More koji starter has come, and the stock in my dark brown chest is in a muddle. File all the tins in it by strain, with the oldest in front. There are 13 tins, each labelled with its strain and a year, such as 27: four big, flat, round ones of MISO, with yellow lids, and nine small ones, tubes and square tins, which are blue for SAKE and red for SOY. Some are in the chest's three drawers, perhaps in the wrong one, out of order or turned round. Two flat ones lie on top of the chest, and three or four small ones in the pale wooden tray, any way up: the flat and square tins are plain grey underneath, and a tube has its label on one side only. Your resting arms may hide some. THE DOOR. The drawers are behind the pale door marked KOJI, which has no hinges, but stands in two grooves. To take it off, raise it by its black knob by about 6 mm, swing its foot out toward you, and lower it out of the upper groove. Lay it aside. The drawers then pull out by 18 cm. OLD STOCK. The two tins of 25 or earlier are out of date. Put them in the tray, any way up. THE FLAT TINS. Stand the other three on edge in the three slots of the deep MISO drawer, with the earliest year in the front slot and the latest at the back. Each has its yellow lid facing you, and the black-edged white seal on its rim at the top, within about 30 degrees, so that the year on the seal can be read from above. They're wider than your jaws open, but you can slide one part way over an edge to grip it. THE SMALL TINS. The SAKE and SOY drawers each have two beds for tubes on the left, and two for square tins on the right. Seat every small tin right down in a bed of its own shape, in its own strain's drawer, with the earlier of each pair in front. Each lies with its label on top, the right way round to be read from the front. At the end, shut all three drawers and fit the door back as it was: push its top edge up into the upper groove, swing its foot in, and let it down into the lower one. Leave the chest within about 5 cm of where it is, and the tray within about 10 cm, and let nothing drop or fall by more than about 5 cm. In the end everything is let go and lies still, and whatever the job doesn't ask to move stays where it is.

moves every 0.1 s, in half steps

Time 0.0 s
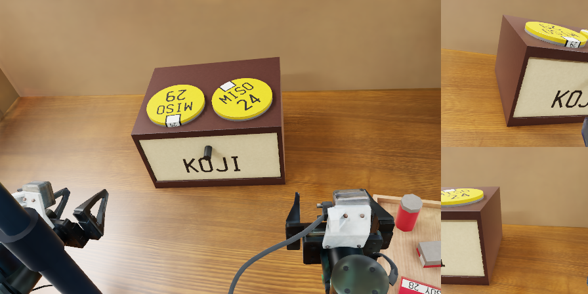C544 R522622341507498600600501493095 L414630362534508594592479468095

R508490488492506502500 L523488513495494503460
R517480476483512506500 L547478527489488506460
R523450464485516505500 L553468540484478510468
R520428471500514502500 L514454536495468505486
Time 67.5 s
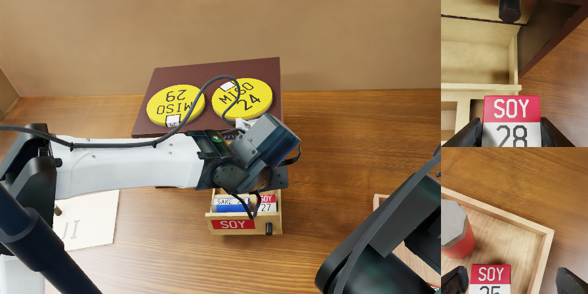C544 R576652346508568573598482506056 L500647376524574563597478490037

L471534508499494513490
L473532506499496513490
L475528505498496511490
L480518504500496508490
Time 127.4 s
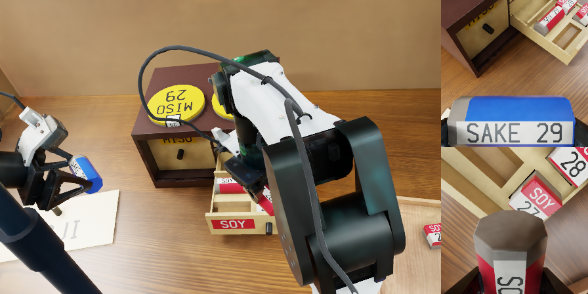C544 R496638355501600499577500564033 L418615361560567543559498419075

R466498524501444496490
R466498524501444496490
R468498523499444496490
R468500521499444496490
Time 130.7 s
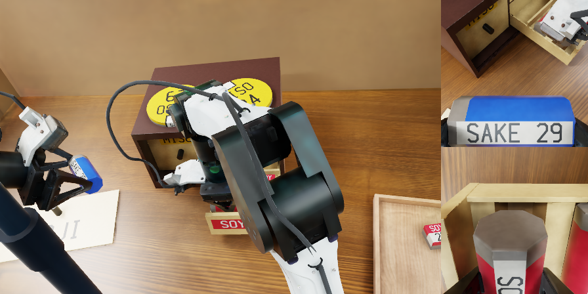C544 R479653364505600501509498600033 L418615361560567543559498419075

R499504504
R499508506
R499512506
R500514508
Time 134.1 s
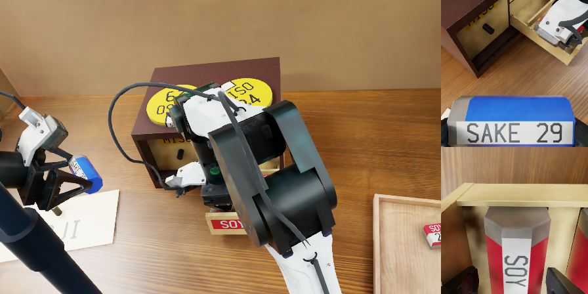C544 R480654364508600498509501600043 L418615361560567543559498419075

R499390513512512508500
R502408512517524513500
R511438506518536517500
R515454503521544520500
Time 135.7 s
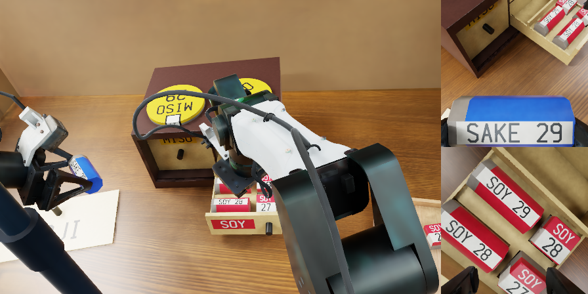C544 R488641367490592538582486555043 L418615361560567543559498419075

R520492488515552523500
R522494489515552523500
R526494488517554521500
R528496488517554521500
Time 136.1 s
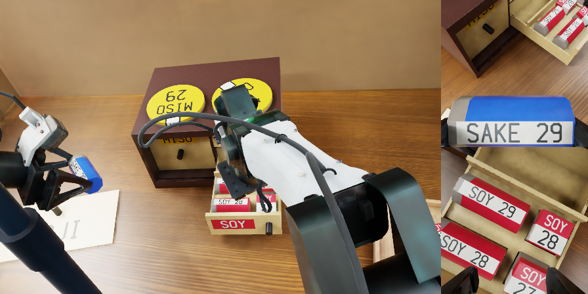C544 R490641367491587548594492533043 L418615361560567543559498419075

R529494490517554521500
R527496490517554521500
R527498490516554519500
R528502488516554519500
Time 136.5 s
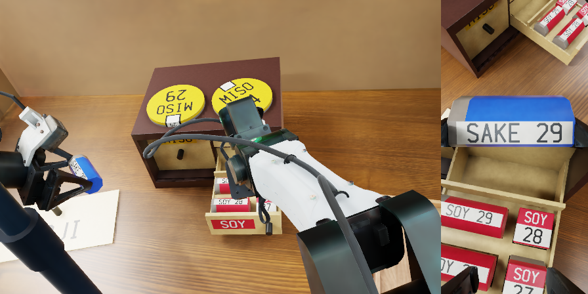C544 R494642367496582557600499507043 L418615361560567543559498419075

R522510489509542512500
R514516487502526508500
R506518489498514502500
R502522489496508501500
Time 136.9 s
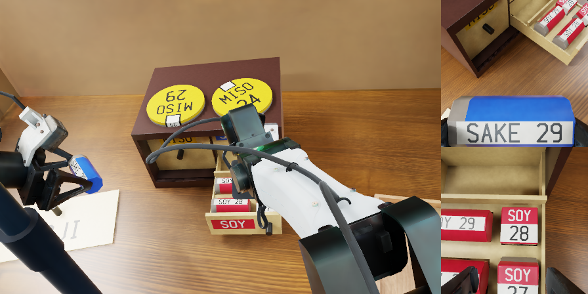C544 R496643367501581558600503493043 L418615361560567543559498419075

R502526489496506499500
R500530490494504499500
R499530488495504497500
R499526488
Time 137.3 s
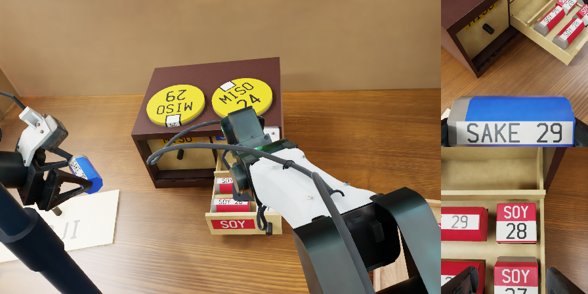C544 R497646367503583556600503491043 L418615361560567543559498419075

R499520488
R500516490
R498514490
R498514488
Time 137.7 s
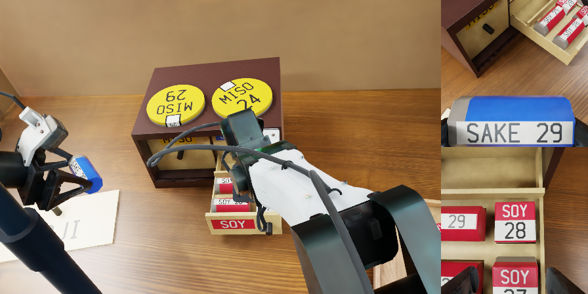C544 R497646367503583556600502491043 L418615361560567543559498419075

R498512488
R498512488
R500508492
R501502496
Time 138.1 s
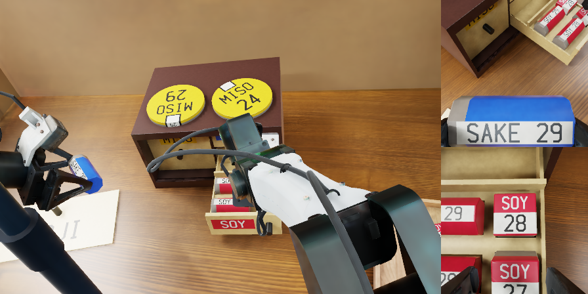C544 R497648365504583555600502490043 L418615361560567543559498419075

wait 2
R498496500
R498496500
R500496500
R500496500
R500496500
R500496500
hold
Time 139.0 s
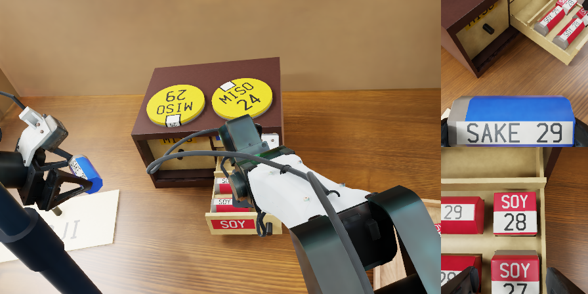C544 R496648365504583556600501490043 L418615361560567543559498419075

hold
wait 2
R502512500494500499507
R502522498491500498507
R502530498487500499500
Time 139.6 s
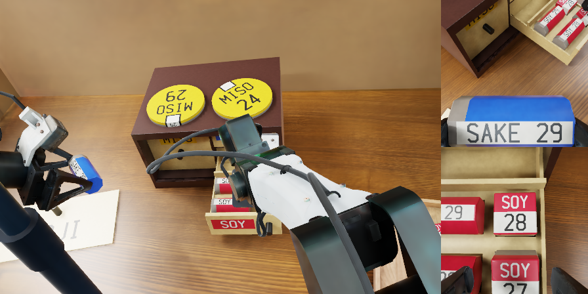C544 R496648365504583555600501490049 L418615361560567543559498419075

R502534498487500497500
R502534498487500497500
R502532498487500499500
R502532498487500499500
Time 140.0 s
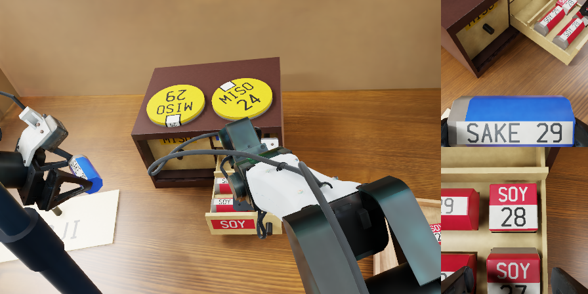C544 R497652365505585552600500490049 L418615361560567543559498419075

R502532498487500499500
R502530498487500499500
R502524498489500498500
R502518498492500500500
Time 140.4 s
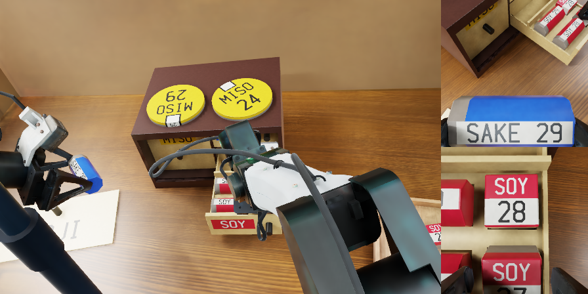C544 R497654364506586550600499490049 L418615361560567543559498419075

R502514500494500499500
R500512500494500499500
R500512500494500499500
R502512500494500499500
R500508502
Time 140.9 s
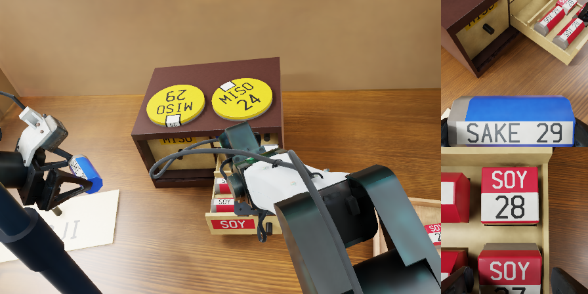C544 R497656364507587548600498490049 L418615361560567543559498419075

R499502504
R497500505
hold
hold
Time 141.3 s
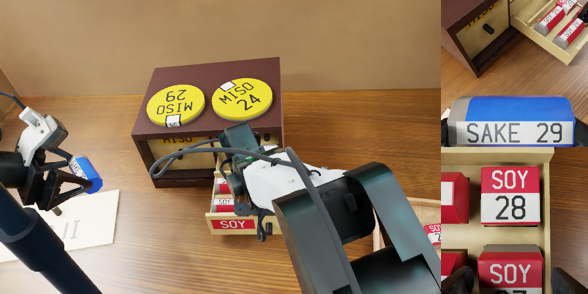C544 R497656364507588547600497491049 L418615361560567543559498419075

hold
hold
hold
hold
hold
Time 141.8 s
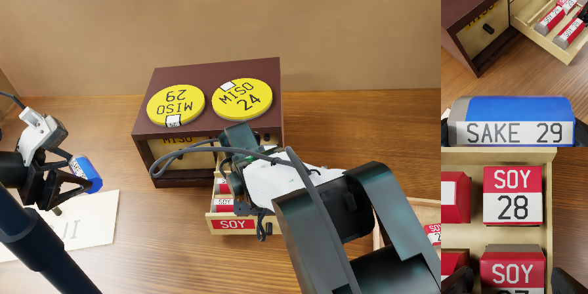C544 R496656364506588547600498491049 L418615361560567543559498419075

hold
R500498502500500500460
R500498502500500500460
R500498500502500500464
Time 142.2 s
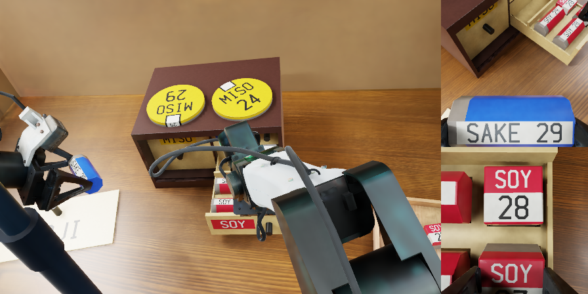C544 R496656364506588547600498491037 L418615361560567543559498419075

R500498500502500500464
R502498500502500500464
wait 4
R502498498500500500490
R501498494498502500490
R501498496492502502490
R501500496488502501490
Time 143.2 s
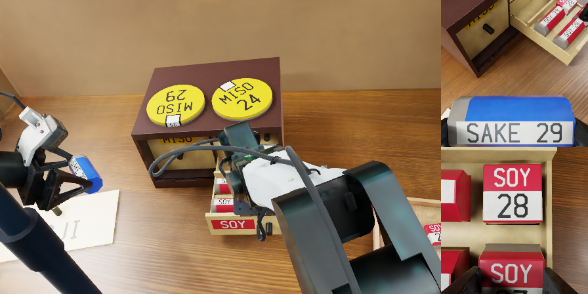C544 R497656363506589545600497491037 L418615361560567543559498419075

R498500500484500503490
R499504504482500504490
R499508506477500505490
R500508508475500505490
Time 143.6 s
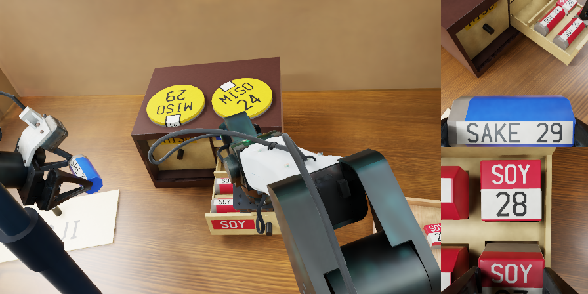C544 R497656364506593536600497491037 L418615361560567543559498419075

R497508507482500504490
R497506505491498504490
R498504502494498501490
R500504502
